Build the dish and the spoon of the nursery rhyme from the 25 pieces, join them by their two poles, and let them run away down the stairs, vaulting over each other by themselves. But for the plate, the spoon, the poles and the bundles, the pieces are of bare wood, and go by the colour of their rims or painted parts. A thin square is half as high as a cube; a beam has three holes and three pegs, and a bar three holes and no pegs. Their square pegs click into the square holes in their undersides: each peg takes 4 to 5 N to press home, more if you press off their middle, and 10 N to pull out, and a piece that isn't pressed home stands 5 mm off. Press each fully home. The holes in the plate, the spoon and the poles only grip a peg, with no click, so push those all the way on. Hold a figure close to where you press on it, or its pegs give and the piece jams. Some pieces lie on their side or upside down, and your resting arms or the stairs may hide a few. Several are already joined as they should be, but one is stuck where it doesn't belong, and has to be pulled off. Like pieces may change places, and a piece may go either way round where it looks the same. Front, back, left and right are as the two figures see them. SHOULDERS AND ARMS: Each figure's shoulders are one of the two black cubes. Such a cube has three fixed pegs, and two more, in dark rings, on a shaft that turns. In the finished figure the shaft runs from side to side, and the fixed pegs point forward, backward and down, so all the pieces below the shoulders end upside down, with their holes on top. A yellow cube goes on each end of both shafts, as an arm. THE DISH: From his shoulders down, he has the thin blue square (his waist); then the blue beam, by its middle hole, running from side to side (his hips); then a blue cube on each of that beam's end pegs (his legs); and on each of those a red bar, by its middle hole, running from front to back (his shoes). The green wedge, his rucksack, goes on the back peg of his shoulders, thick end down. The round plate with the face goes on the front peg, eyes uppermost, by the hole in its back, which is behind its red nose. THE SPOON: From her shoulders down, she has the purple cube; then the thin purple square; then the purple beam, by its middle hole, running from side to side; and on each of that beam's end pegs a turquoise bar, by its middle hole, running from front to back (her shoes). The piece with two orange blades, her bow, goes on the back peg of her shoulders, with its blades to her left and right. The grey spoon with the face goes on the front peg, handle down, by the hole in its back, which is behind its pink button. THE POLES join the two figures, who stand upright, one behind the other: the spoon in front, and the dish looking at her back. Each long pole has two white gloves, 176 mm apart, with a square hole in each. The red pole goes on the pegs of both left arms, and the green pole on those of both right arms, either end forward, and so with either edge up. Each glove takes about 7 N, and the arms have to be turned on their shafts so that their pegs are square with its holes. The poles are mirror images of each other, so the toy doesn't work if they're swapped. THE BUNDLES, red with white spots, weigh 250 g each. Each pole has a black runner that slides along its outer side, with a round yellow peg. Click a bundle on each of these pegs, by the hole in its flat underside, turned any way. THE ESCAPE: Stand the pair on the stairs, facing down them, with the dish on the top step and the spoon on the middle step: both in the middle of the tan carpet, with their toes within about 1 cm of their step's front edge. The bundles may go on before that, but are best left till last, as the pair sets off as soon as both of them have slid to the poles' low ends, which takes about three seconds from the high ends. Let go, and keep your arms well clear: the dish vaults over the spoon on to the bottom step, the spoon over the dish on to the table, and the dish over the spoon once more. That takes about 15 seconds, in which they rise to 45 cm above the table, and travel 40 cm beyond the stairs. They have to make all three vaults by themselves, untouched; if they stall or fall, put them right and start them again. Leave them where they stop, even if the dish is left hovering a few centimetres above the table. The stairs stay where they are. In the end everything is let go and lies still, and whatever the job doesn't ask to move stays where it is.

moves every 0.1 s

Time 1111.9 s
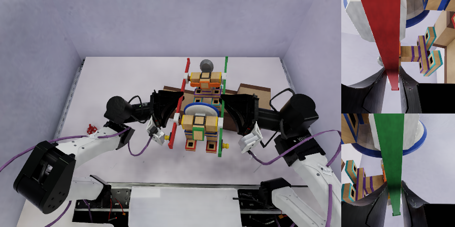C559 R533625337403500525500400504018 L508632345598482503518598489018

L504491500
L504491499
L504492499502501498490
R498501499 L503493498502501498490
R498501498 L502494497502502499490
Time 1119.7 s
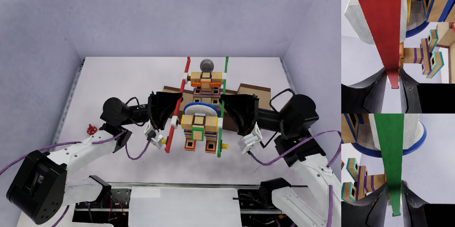C559 R533625336403500525501400503018 L507630341598482503518598494018

L500500506499496499490
L500500506499497499490
L499500506499497499490
L499500506499497499490
L499500506499497499490
L499500506499497499490
L500500506499497499490
L500500505499497499490
L500500505499497499490
L500500505
L500500504
L500500504
L500500504
L499500504
L499500504
L499500504
L499500504
L499501504
L498501505
L496502506
L497502506
L498502506
L499502505
L499502505
L499502506
L498502506
L498501506
L498502506
L499502506
L499502506
L498502506
L498502506
L498502506
L499502506
L499502506
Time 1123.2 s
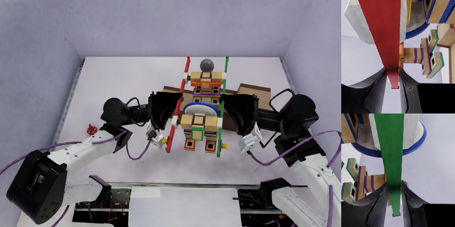C559 R533625337403500525501400503018 L507629342598482503518598494018

L498502505
L498501505
L498502505
L499502505
L499502505
L498501505
L495502504
L491502504499499500490
L490504505500500500490
L490506505500502500490
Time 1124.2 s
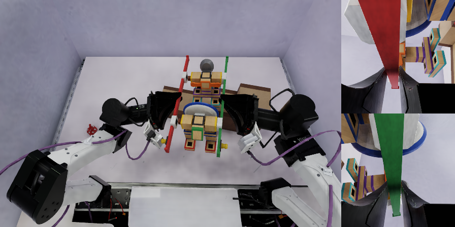C559 R533625337403500525500400503018 L506629342598481503519598497018

L492508505
L495511504497503501490
L497511503496502502490
L499509503496501502490
L501509503495501502490
